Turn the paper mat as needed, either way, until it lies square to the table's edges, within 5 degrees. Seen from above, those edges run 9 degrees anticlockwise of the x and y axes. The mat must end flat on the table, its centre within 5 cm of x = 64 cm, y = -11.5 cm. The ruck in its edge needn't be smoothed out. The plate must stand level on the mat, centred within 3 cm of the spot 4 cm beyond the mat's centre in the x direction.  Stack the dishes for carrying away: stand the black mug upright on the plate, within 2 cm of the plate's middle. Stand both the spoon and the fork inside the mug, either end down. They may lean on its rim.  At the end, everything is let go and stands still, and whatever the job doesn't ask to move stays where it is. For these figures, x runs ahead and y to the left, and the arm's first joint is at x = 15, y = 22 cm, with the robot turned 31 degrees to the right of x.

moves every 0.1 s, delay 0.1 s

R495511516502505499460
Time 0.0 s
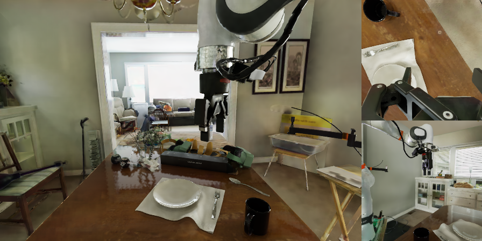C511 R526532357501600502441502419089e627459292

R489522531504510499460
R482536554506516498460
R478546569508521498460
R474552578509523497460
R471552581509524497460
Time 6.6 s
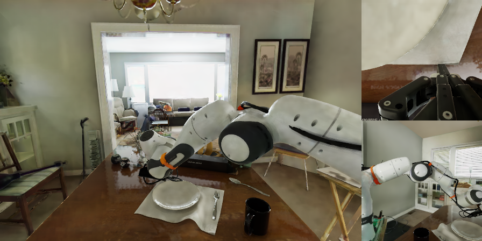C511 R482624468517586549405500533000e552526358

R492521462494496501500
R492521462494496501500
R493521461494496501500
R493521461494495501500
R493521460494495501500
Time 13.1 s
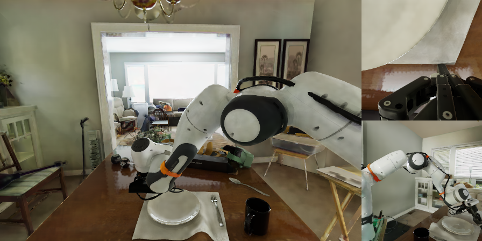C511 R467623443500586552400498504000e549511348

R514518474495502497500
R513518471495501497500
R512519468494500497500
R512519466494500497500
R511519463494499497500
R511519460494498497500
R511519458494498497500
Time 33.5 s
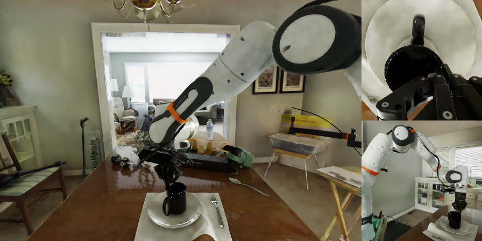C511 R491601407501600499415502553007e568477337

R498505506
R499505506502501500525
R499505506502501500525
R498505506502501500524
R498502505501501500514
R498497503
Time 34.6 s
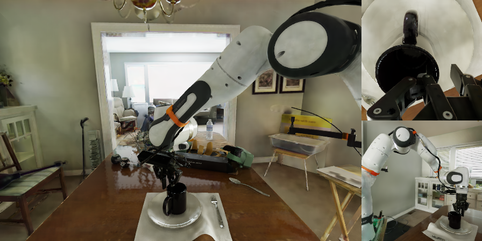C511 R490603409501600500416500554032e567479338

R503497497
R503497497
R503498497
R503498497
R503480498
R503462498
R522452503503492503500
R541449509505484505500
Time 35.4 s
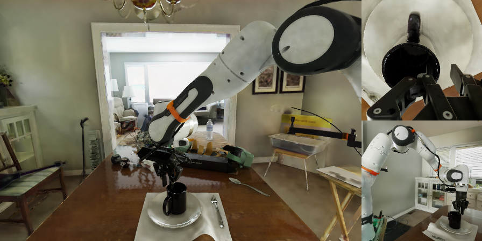C511 R491597409501600500415501553032e570476337

R567465512507476507500
R584481514508472507500
R592497513510470508500
R593505512511469507500
R591509511512469507500
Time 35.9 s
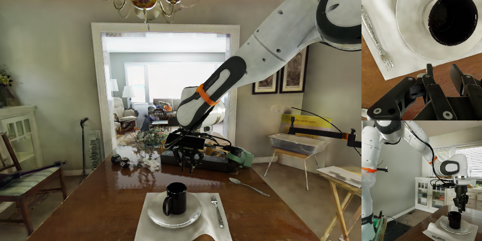C511 R514586416494599508404492527032e586465331

R588509510512469507500
R586509512513470507500
R582509513513471506500
R560506510511479504500
R554507511511480503500
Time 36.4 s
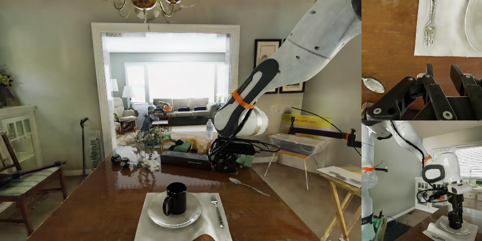C511 R547590422482597516402484490032e600460326

R538504510510485503500
R543506513511484503500
R541506514510486501500
R549508516511485501500
R545508516511487500500
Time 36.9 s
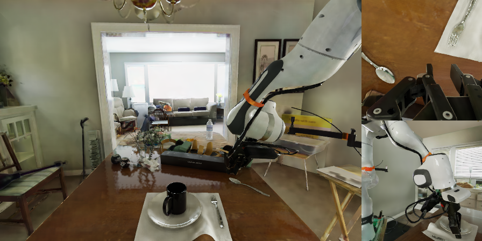C511 R562593424475595521407482469032e603460325

R551511518512485500500
R547511517511487498500
R553516520512485498500
R546516519510487497500
R553521522511484497500
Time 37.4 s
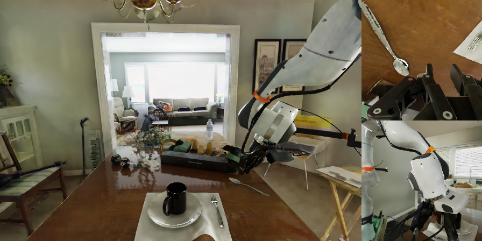C511 R578595428468591527414484451032e605460327

R545518522510487498500
R548523527511486498500
R551528530513484497500
R541534532512486497500
R531539532510488496500
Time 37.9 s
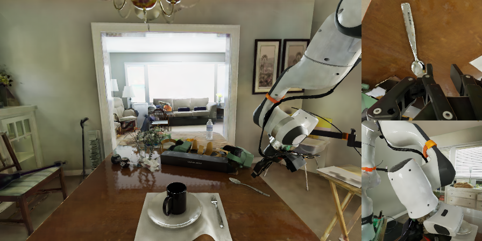C511 R592601432463587532425491435032e605462333

R519532526507492496500
R511524520504495496500
R508515516503498496500
R508509513503499497500
R508506511503500497500
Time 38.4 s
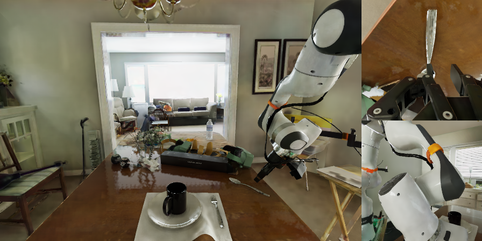C511 R597608436461586533430495429032e603466342

R508505510503500498500
R508506508502500498500
R508505506
R507504503
R504502501
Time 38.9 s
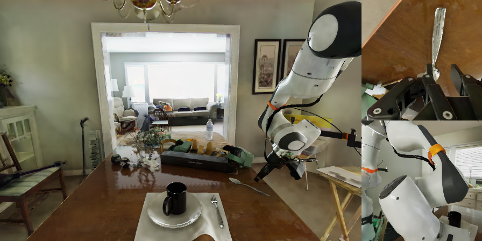C511 R598610439462586535431498428032e602467345

R502500500
hold
R500498499
R499498499
R499498499
R499498499
R499498499
R499498499
R500498499
R500498499
R500498499
R500498499
R499498499
R499499498
R499499498
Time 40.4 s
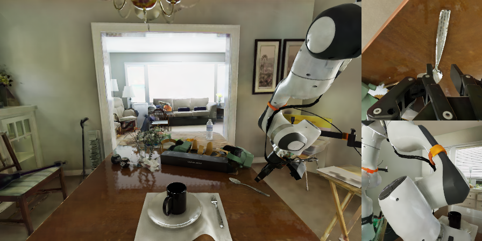C511 R599610440462586535431499428032e602468345

R500500498
R500500498
R500501498
R495511503
R490520508499499500500
R487526512
R489526513
R491528514
R494527514501497499500
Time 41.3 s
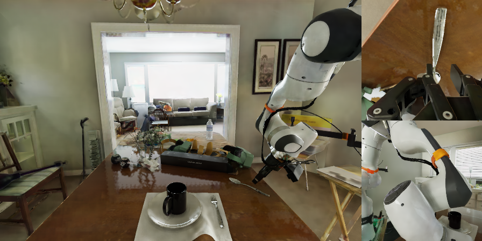C511 R596613440462586534430498429032e601469347

R495526514501497499500
R496524513501497500500
R496522512
R496520512
R495519511
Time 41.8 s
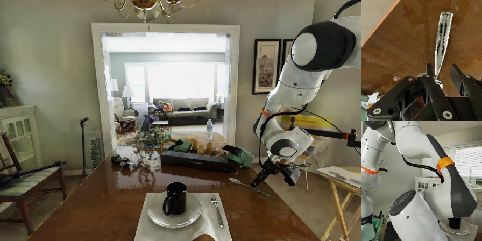C511 R595619441463586534431498428032e598473352

R495519511
R495518511
R496515510
R496512509
R497510509
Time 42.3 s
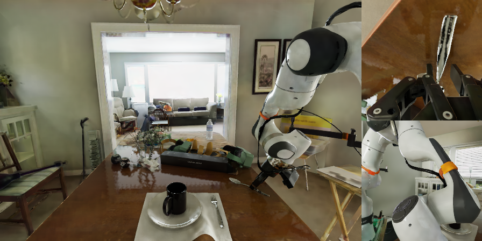C511 R595622442463587534431498428032e597475355

R497509509
R497509508
R498509507
R499507505
R500504503
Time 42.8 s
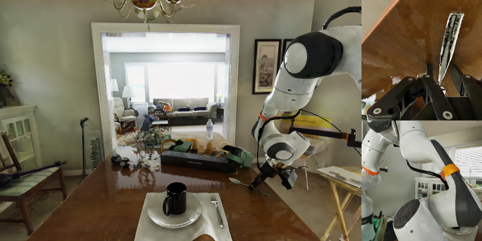C511 R594624444462586534432498427032e597477356

R500503500
R500502498
R500502497
R500502497
R500502497
R500502497
R500502497
R500502497
R500502497499500499468
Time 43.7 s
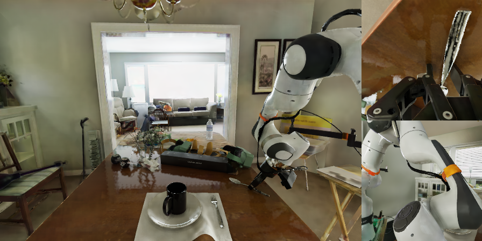C511 R594624445461585534432499427032e597477357

R500502497499500499468
R500503497499500499471
R499503496499500499482
R499503496499500499488
R499503496499500499488
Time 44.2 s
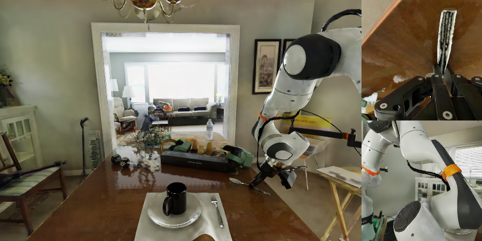C511 R594624445461585535432499427012e597477357

R499503496499500499488
R499503496
R499503496
R499503496
R499503496
R499503496
R499503496
R499503496
R499503496
R499503496
R499503496
R499503496
R499503496
R496485495495501499490
R492468494492503499490
R480455488486506499490
R477451488488507499490
R469443483486509499490
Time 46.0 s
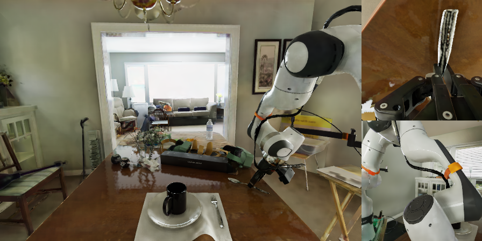C511 R591621444462589526431492428012e597476355

R475449483488509499490
R469447477485511499490
R475456479487510500490
R467451474483512499490
R476460478487510500490
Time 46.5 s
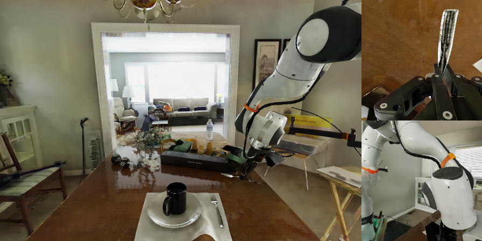C511 R578608439467594512425482437012e595469345

R465453474483512498490
R455447471480514497490
R444441468476516494490
R437437468474517493490
R436438469474517491490
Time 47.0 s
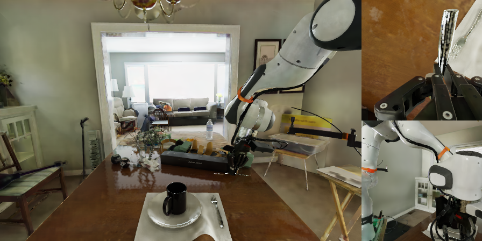C511 R561595428471595490416470454012e595465338

R438441470474517489490
R439445471474517487490
R438449473474517485490
R437454475475516483490
R435457476475515482490
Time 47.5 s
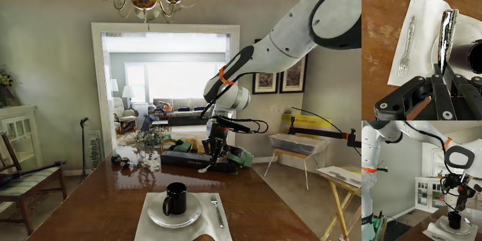C511 R537578414476590464408467479012e592465336

R431460476475515481490
R428461476475515481490
R432468479477513481490
R437474482480511482490
R453490489485509485490
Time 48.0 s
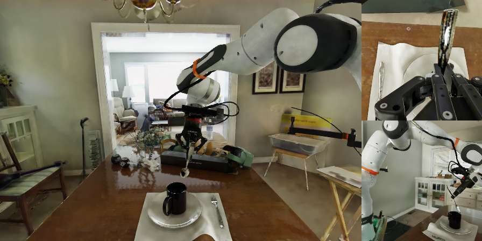C511 R509564399486576436401486505012e578476345

R466502495489507487490
R481502501493505491490
R491496505496504494490
R496487506499503497490
R498481506500503498490
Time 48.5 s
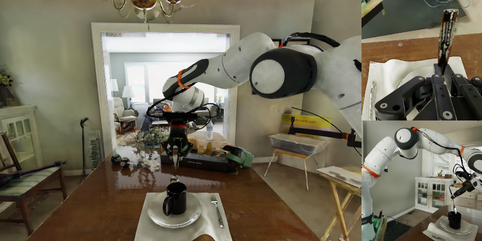C511 R499569395491568428401498510012e569487352

R499479504500503498490
R499480503500503498490
R499484502
R500490500
R500495499
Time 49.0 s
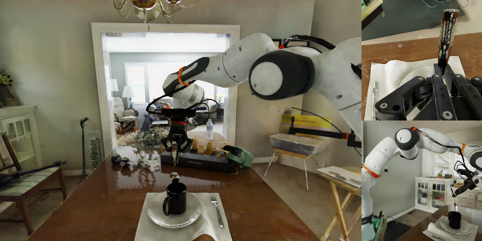C511 R498565397491568428401500512012e569488353

R501498498
R501500498
R501500498
R501500498
R501500498
R501500498
R501500498
R501500498
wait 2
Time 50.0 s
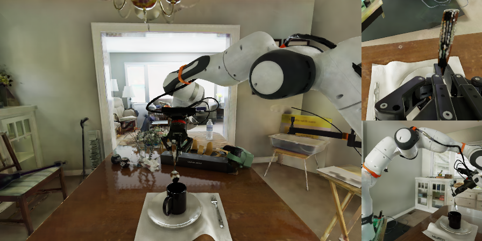C511 R499564397490568428401500513012e569488352

hold
hold
hold
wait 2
R499515501
R499528501
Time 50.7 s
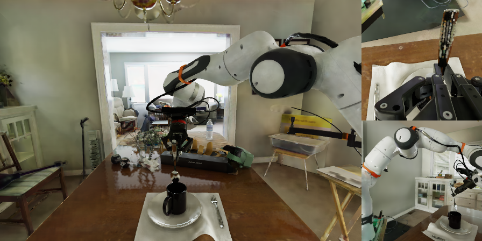C511 R499564396490568427401500513012e569487352

R500542501
R500548502
R500548503
R499535504
R499529505
